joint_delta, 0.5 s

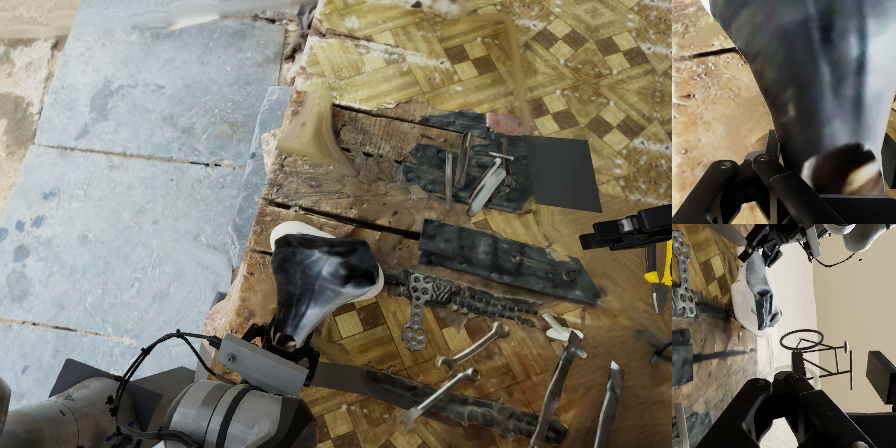R joints -57 56 46 -74 22 66 -28, 535 -365 263, -43 88 -22, 0 24 97, 53. L joints -87 10 25 -158 108 144 17, 274 13 30, 71 -3 -70, -8 -100 -3, 69. Camera 310 -60 819, 22 8 -97, 32 -95 0

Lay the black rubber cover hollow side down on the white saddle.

R500500500500501500500499 L509518500515507524498520
